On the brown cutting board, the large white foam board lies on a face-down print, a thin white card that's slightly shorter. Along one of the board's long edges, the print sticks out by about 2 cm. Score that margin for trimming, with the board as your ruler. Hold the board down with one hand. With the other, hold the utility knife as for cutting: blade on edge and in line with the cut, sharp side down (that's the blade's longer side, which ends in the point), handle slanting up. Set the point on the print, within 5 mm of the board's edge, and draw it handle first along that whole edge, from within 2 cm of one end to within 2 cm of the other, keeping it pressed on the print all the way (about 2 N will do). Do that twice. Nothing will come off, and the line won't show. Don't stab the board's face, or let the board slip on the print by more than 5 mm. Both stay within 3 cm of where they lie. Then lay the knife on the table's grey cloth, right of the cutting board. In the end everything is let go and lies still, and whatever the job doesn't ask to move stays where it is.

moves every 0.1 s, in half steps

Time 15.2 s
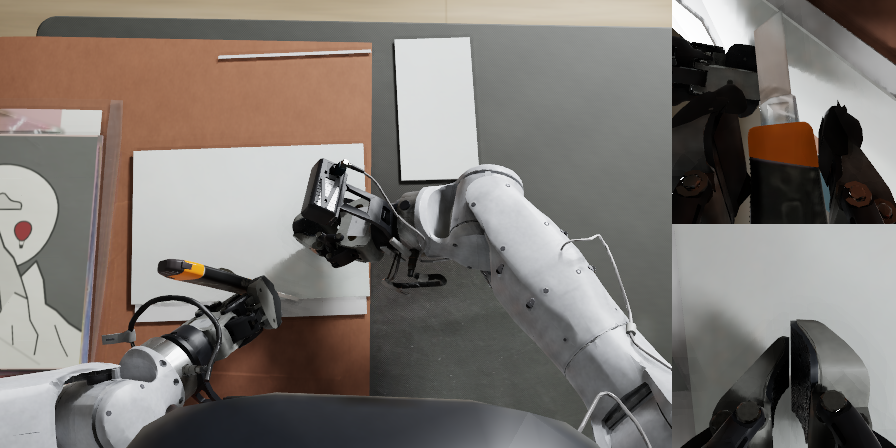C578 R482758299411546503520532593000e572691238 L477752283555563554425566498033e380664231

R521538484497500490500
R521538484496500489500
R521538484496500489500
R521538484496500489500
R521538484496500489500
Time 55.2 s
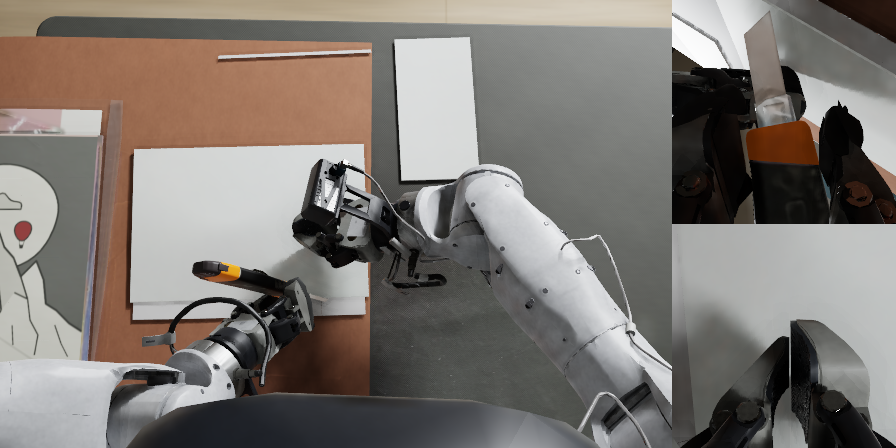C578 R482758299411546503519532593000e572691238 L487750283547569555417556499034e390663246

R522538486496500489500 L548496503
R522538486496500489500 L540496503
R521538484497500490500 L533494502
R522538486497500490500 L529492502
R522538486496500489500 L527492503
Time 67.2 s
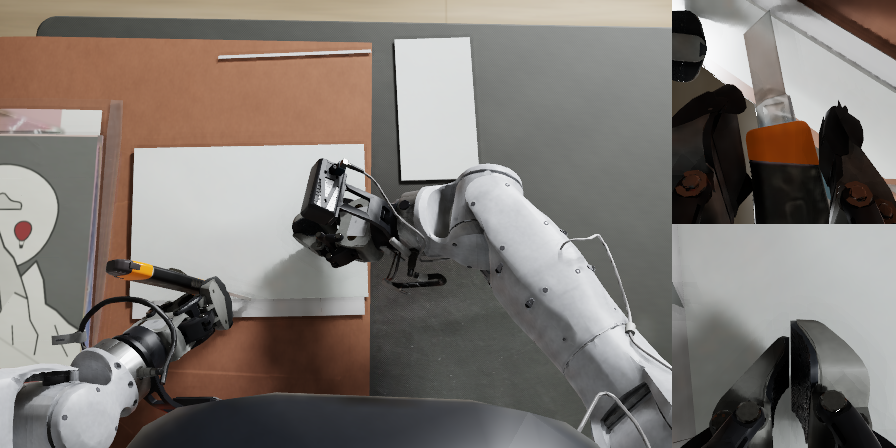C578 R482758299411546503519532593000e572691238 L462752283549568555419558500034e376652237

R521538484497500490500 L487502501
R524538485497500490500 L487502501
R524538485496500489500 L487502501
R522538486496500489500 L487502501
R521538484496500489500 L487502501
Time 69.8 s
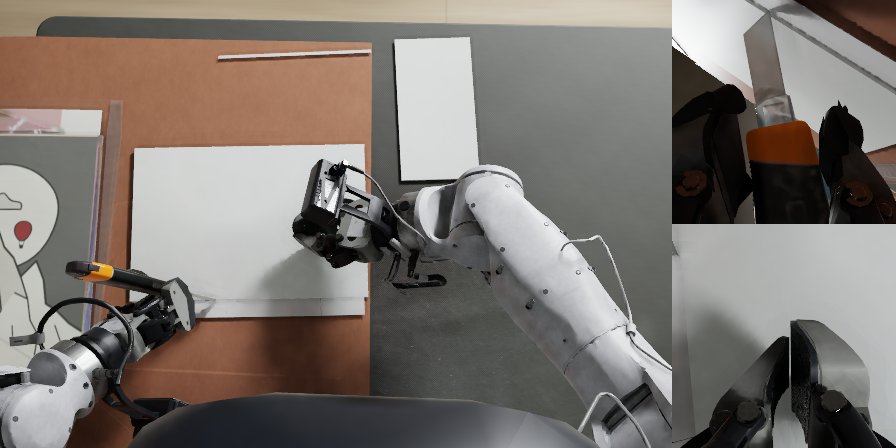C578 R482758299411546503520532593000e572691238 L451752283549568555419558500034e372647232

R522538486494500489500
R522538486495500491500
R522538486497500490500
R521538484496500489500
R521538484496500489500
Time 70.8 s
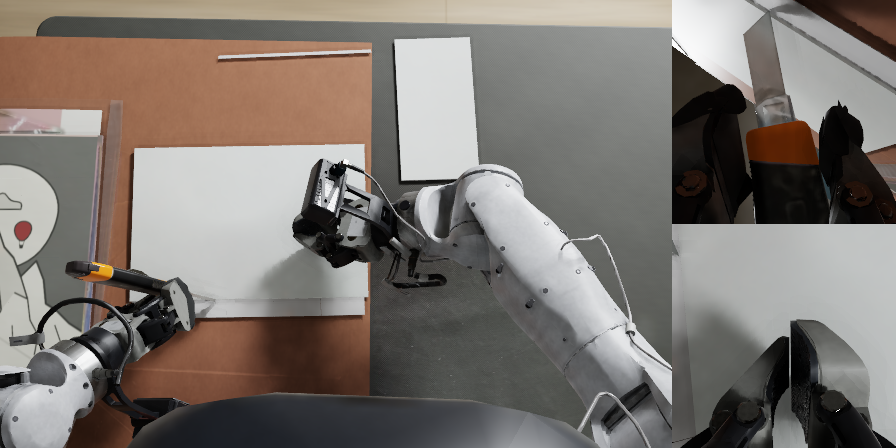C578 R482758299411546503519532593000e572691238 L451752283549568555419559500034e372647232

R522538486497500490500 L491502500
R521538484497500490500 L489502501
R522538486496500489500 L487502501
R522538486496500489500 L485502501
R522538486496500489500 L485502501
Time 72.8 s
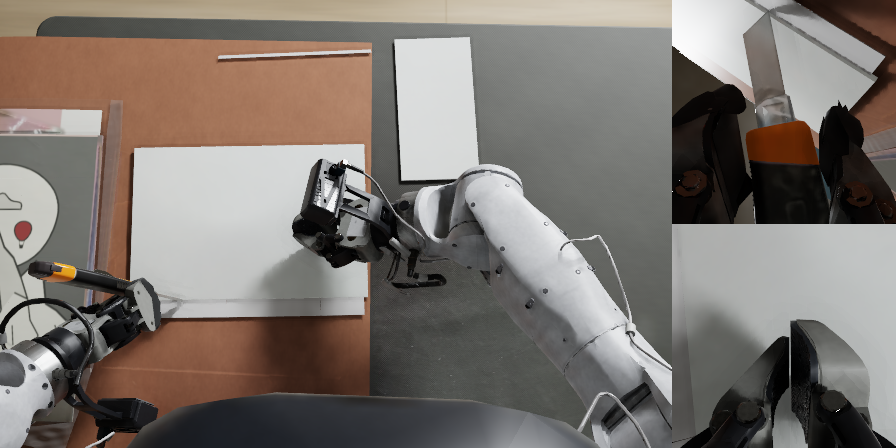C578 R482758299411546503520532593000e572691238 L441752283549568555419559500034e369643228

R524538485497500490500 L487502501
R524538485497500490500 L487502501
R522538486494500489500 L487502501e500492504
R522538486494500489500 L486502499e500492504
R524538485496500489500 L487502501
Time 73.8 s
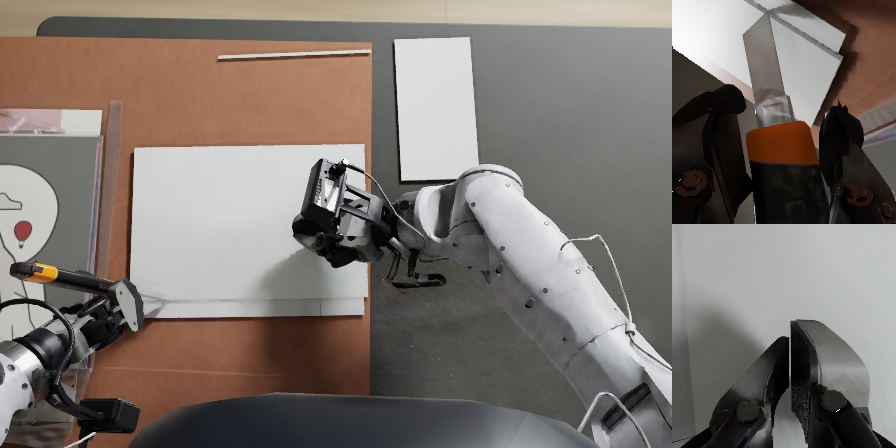C578 R482758299411546503520532593000e572691238 L435752283549568555419559500034e368641227

R521538484497500490500 L486502499
R521538484497500490500 L487502501
R524538485497500490500 L487502501
R524538485496500489500 L487502501
R522538486496500489500 L486502499
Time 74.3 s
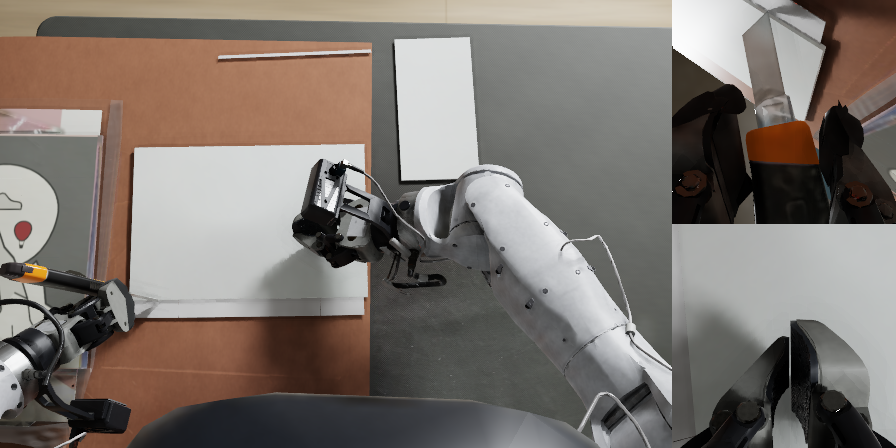C578 R482758299411546503520532593000e572691238 L433752283549568555419559500034e368640226

R522538486496500489500 L486502499
R524538485497500490500 L486502499
R524538485497500490500 L487502501
R522538486496500489500 L487502501
R522538486496500489500 L487502501
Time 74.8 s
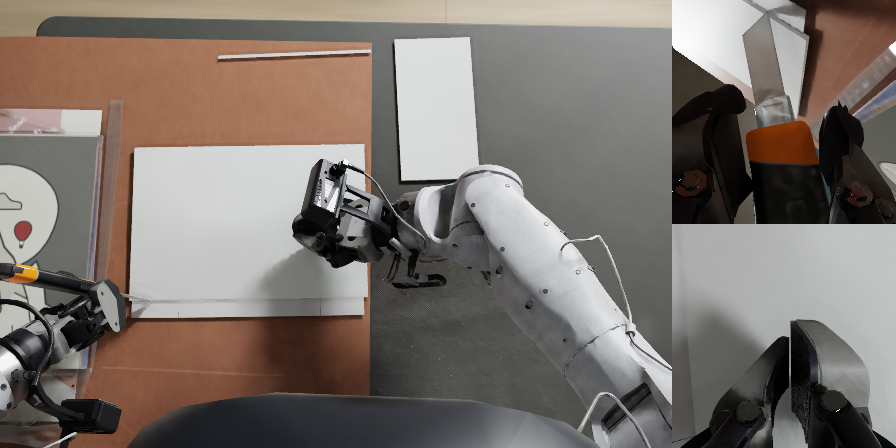C578 R482758299411546503520532593000e572691238 L430752283549568555419559500034e367640225

R524538485496500489500 L484502500
R524538485496500489500 L486502499
R521538484497500490500 L487502501e501492506
R522538486497500490500 L488502500e502492508
R524538485496500489500 L494500501
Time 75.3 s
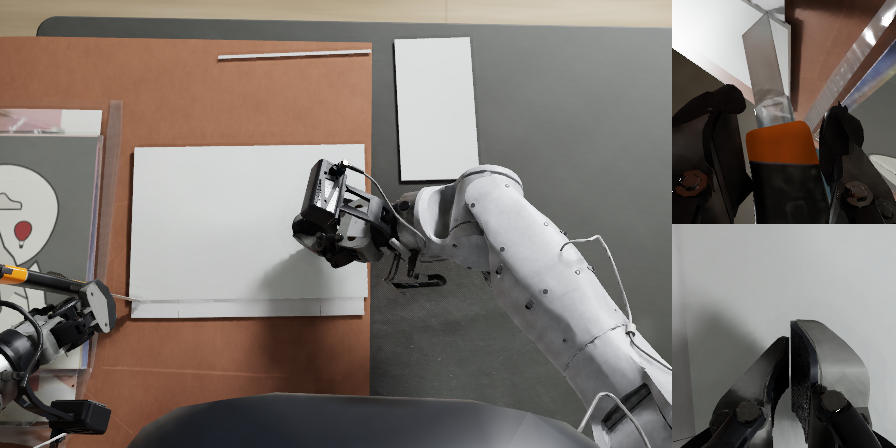C578 R482758299411546503520532593000e572691238 L427752283549568555419558500034e367638225

R524538485494500489500
R524538485494500489500
R524538485497500490500
R521538484497500490500
R522538486496500489500
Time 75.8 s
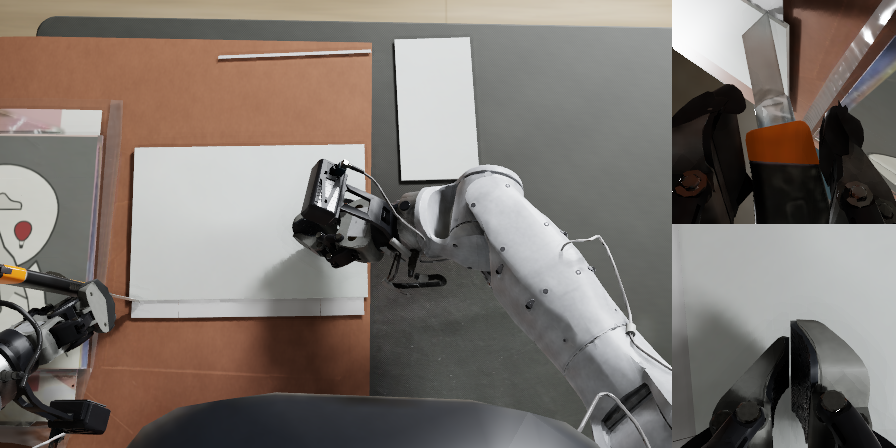C578 R482758299411546503520532593000e572691238 L427752283549568555419558500034e367638225

R522538486496500489500
R521538484496500489500
R517530489496500489500 L506478499497500499490
R512522493497500490500 L513454499496498497490
R507514496497500490500 L546444500491490489490
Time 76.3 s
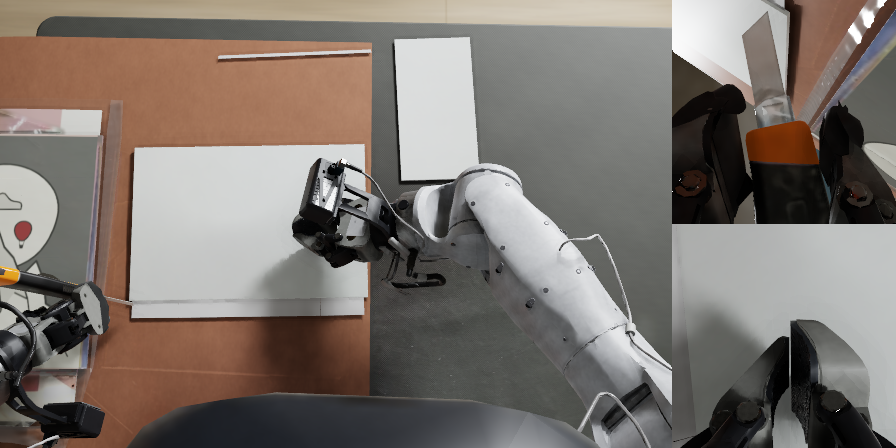C578 R482758299412548503520533592000e573690238 L427749281546571554418558495034e366635222

R503504501498500492500 L573450501487484480490
R501502502e509486516 L564462501490490482490
R497494506e511484519 L564468499490488485490
R493486508 L572466499486484483490
R491484509 L571466500490490482490
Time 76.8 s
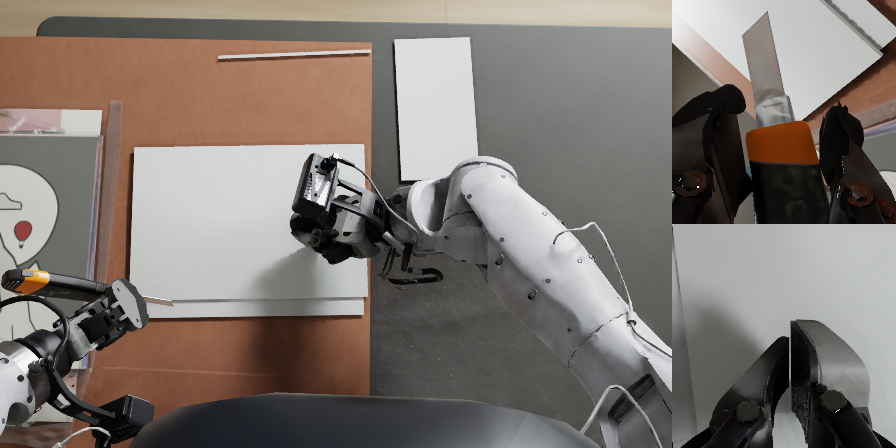C578 R482757300414551502521533592000e574688241 L440742280547572551428565474034e366635223

R494472506 L571472504490488482490
R496460502 L580476504485484481490
R497464504e521486509 L572478502490492485490
R515460515502506499518e534484504 L563484502492492486490
R532452526504512495518 L564490504490488485490
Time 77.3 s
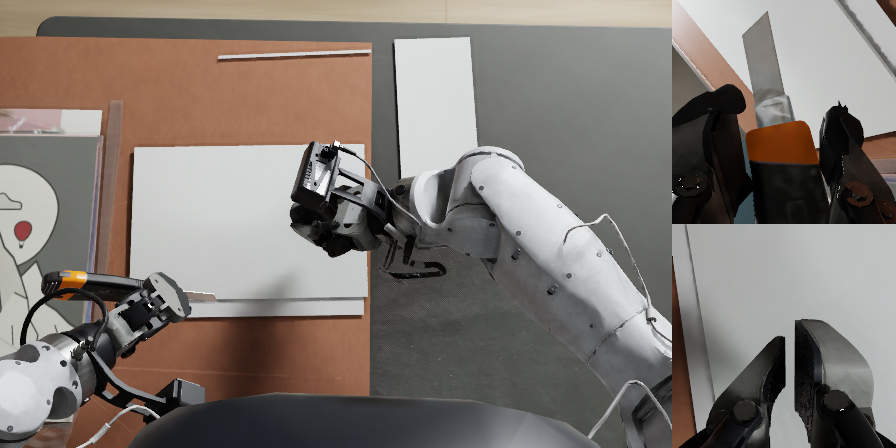C578 R483749302415552505525532591009e580686241 L453740281548573549440568457034e368638229

R538442532505514497514 L575488504487488484490
R520462516504508500500 L550486504493494488490
R525466516504508498519 L552486503495494487490e512522514
R537456521503514496519 L559492504490488485490
R546444530505516497512 L572492506487486484490
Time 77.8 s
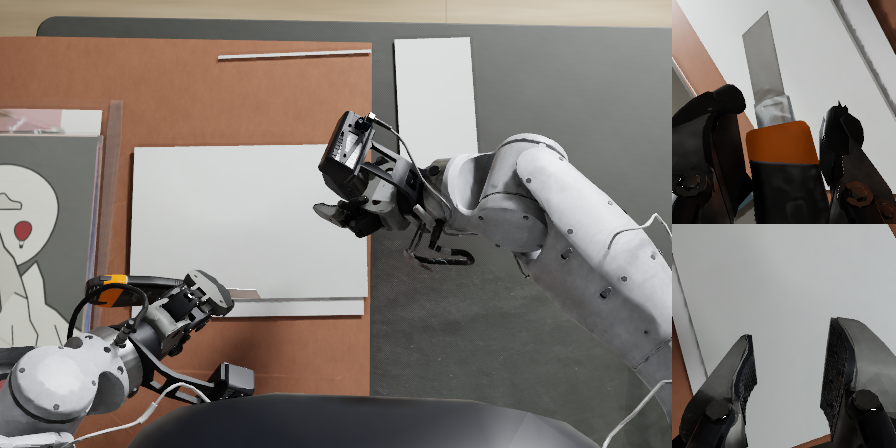C578 R492738308418554516536528589035e589683238 L464740281550574546453567443034e372644235

R550452525507514496521 L571492509487486484490
R557462521506516494519 L573492508489486483490
R562466518504516495511 L571492509489486483490
R563470515505516497520 L570492507489486483490
R566476516504516495519 L569490510489486483490
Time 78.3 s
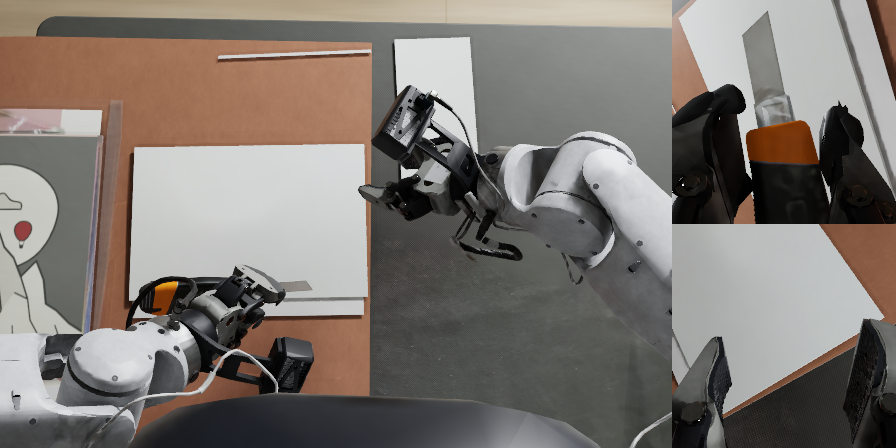C578 R507729314423557530549522584065e600678233 L479741282552574543470563429034e380651243

R568478515504514495512 L570492507487486484490
R540484510504508498500 L545490507494492489490
R542486509504510498519 L544490505494492489490e519526506
R554480511504514498519 L556494506490486485490
R571476518504516495512 L572490506487486484490
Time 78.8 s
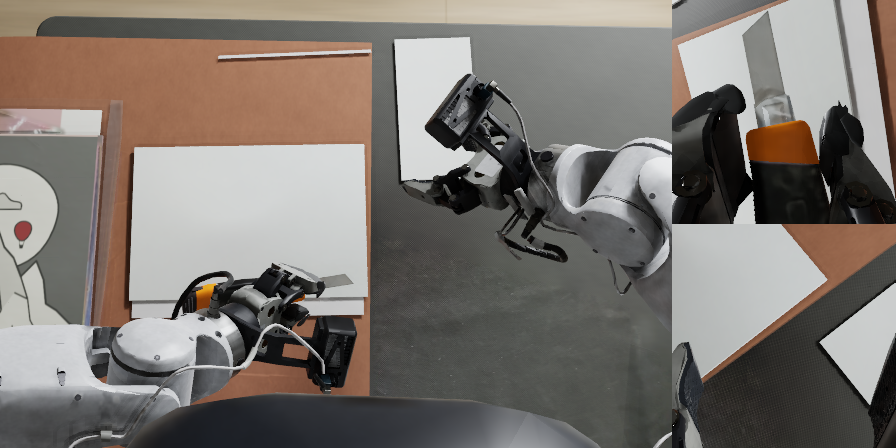C578 R522725317429559539559517579090e607674228 L491742283554573541484557420034e386658247

R540484510504508498500 L544490505492492490490
R539486508504510498519e513496482 L545488507494490489490
R552482512504514498518e518492474 L556494506490486485490
R570478516504516495511 L570490507488486482490
R542486509504508498500 L544492505494490489490
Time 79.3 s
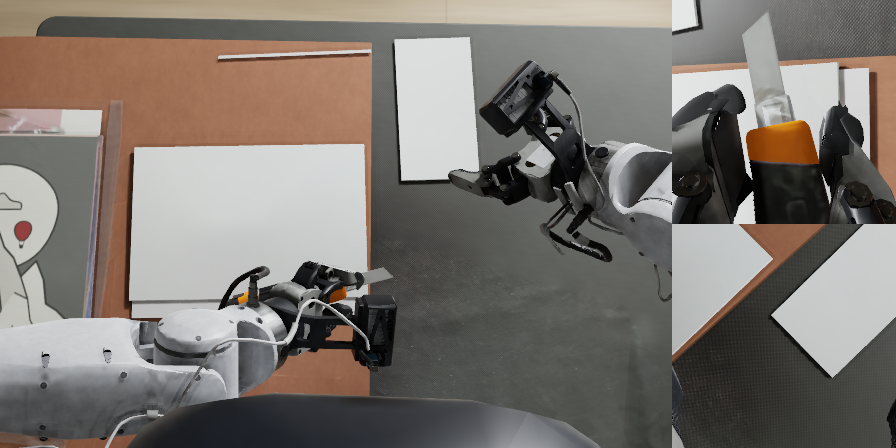C578 R535721321436559548567513573108e613670222 L502742284557572540497550413034e394665249

R540484510504508498512 L544490505494490489490
R554482511504514498512 L556492506488486486490
R571476518504516495507 L568490508487484484490
R540486510503508496500 L542490506494492489490
R540484510504510498500 L541490505492492490490
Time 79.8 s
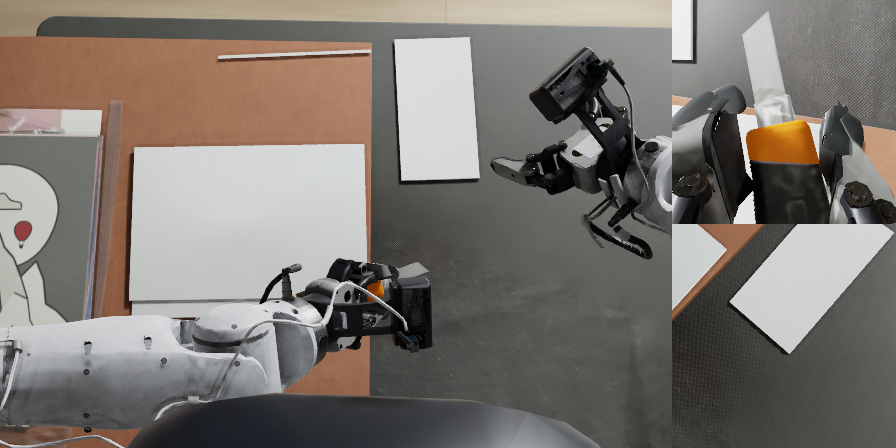C578 R547717324442560556574509567119e617665219 L512743285558572538509541409034e402670250

R554480511505514497500 L554494507488486486490
R571478518504516495500 L568490508487484484490
R540486510504508498500 L543490504492490490490
R540486510504508498500 L550490507491488487490e534528491
R552486512503512496500 L567496509484482484490e551538485
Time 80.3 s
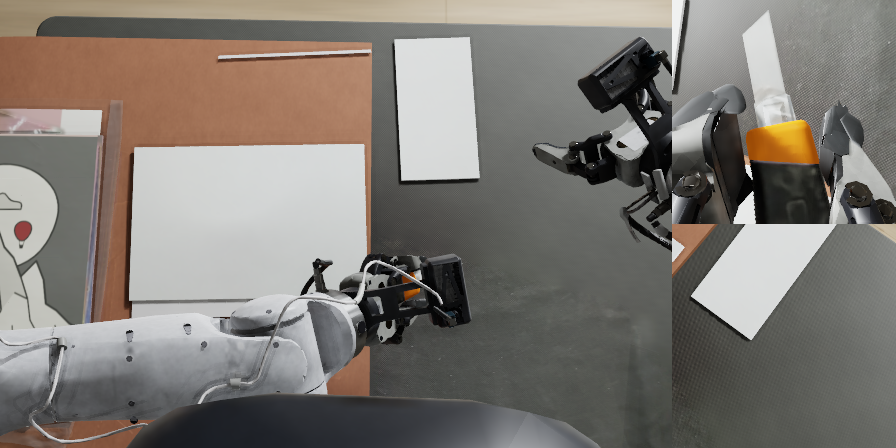C578 R560713327450560563580505560119e620660215 L523744286561570537524529407034e410676250

R548484512504512498500 L563492506487484484490
R540486510504510498500 L561498507487482484490
R539488508504510498500 L569508513483478482490
R529490507502506499500 L555504509488486486490
R519494506502504499500 L548514512486486487490
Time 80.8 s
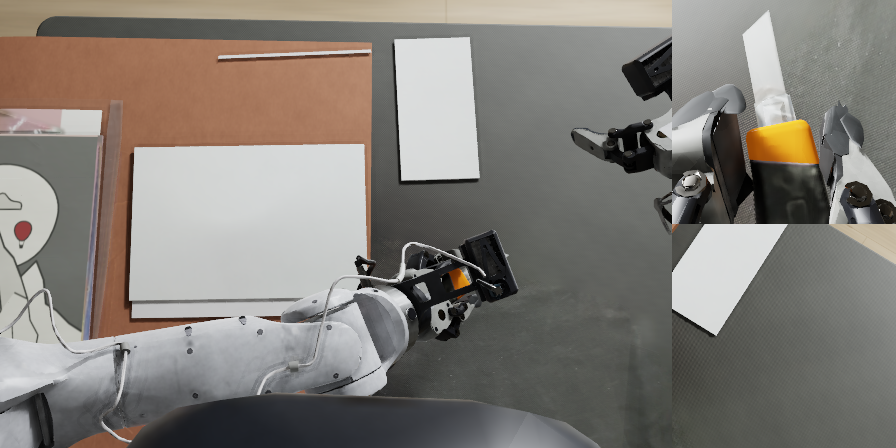C578 R569710329456559567584502554119e622657213 L537747287564568537539512409034e423683246

R517494506 L554526518484480484490
R515494506502504499500 L548520512488484486490
R508496502 L534522508490488490490
L529524511490490490490
Re496510497 L525524509491490491490
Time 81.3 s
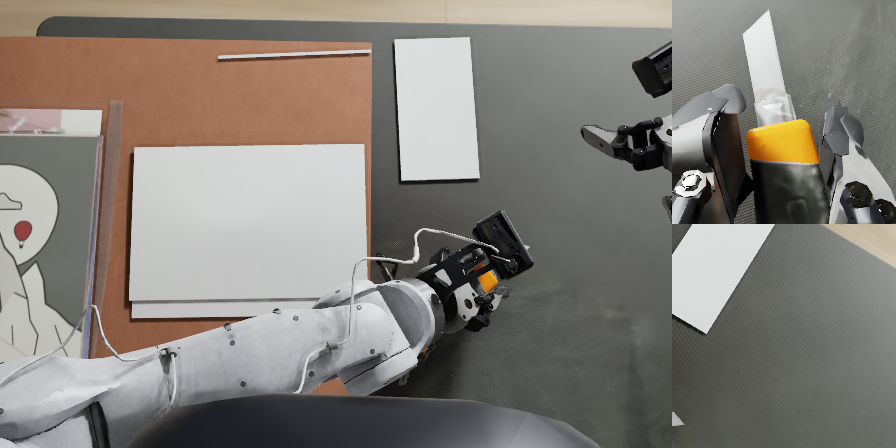C578 R572710329458559568585501552119e622656213 L546756289566566536550498413034e432687242

Re496510497 L521518509494490494490
R496500500 L521510505497494495490
L515502503497496495490
L511502503
L509504504
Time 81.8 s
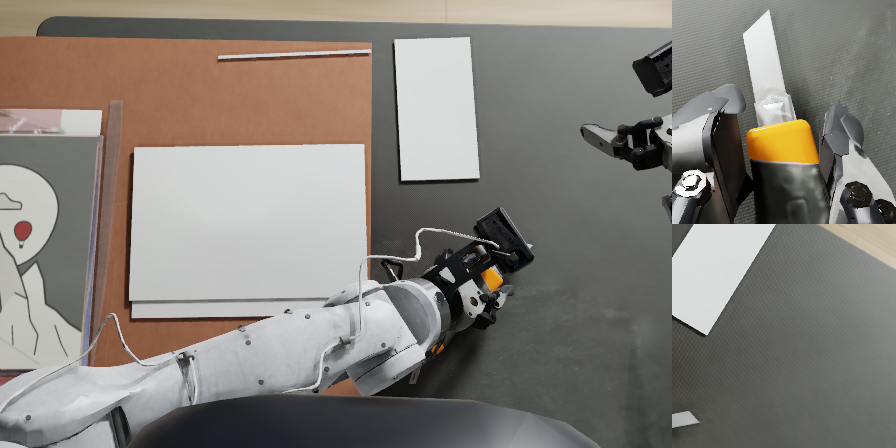C578 R571710330457559569585501552119e622657213 L548760290566565537553494415034e437688241

L509504504
L508504502
L508504502
L507500501
L509494500
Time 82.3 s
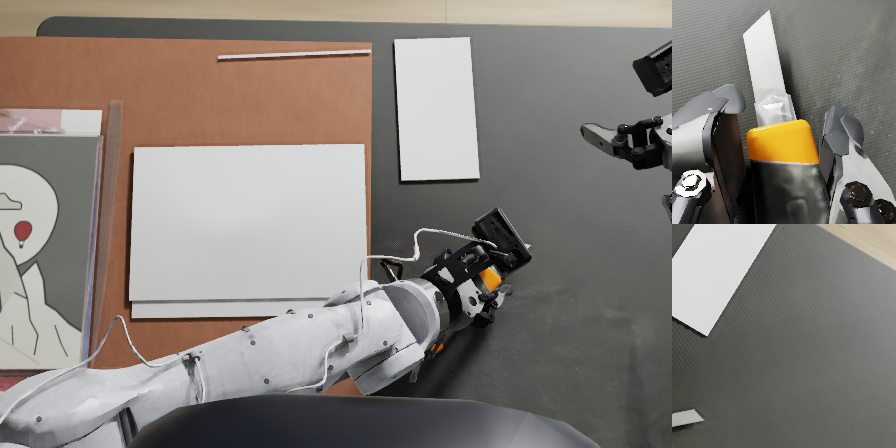C578 R571710330457559569585501552119e622657213 L548763291566565537553494415034e438688240

L509494500
L507494501
L507494501
L507494501
L506494499
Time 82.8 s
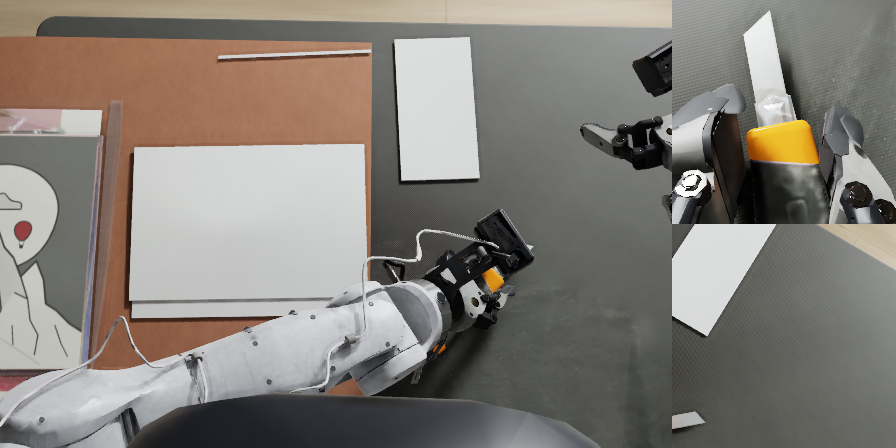C578 R571710330457559569585501552119e622657213 L549763290567565537553494415034e439688240

L503494501
L501496502
L501496502
hold
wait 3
L498500501500500500528
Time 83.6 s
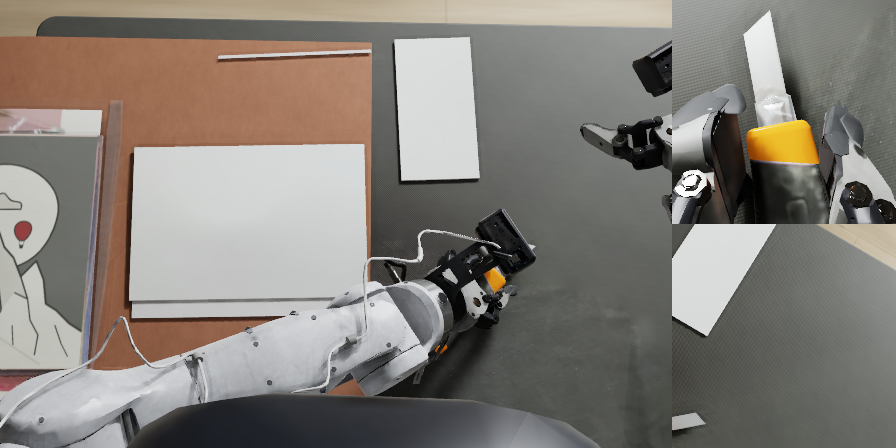C578 R571710330457559569585501552119e622657213 L549762290567565537553494415035e439688240

L498500501500500500528
L500502500501500502523
L500502500501500502506
hold
hold
hold
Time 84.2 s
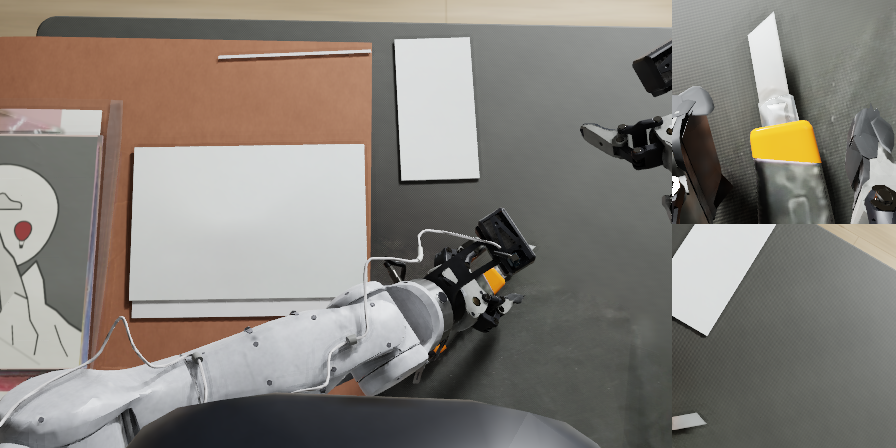C578 R571710330457559569585501552119e622657213 L549762290566565537553494415060e438688240

L499476498500500500521
L496452497500500500521
L478424489501500497532
L460408481501500497522
L446408473501500497533
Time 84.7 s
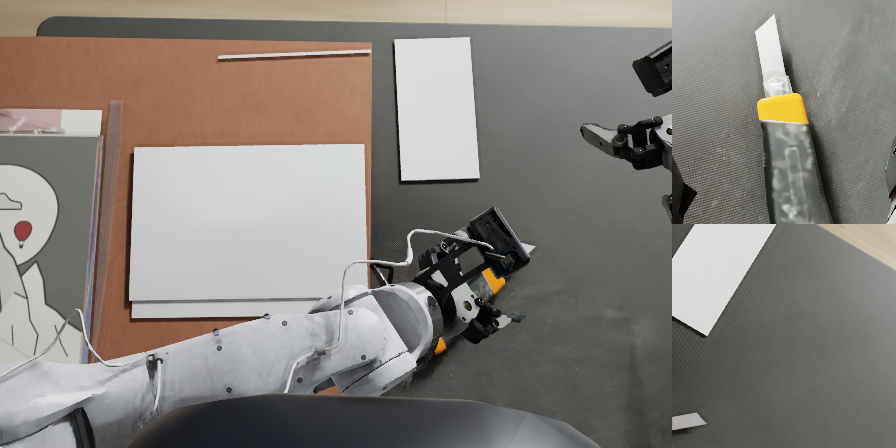C578 R571710330457559569585501552119e622657213 L543747287566565537553494416103e428687242

L443410467501500497523
L463448479500500500513
L491478496
L499496503
hold
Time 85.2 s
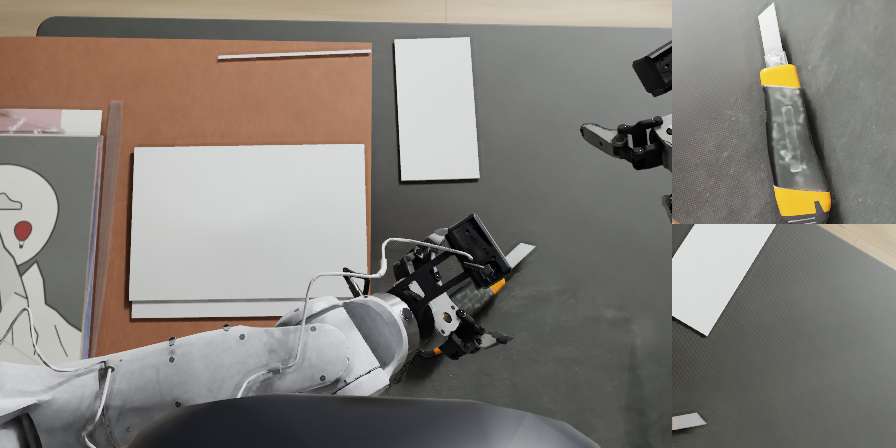C578 R571710330457559569585501552119e622657213 L537739283566565537553494415120e419686242

hold
hold
hold
hold
hold
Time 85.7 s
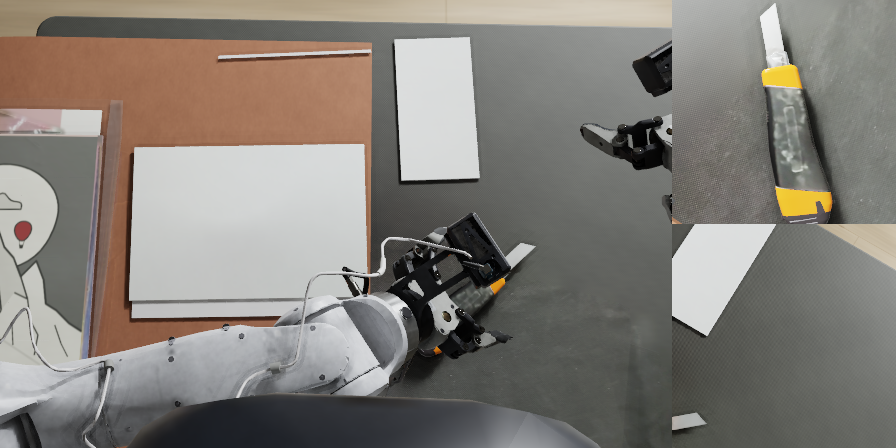C578 R571710330457559569585501552119e622657213 L537739284566565537553494416120e419686242

hold
hold
hold
hold
hold
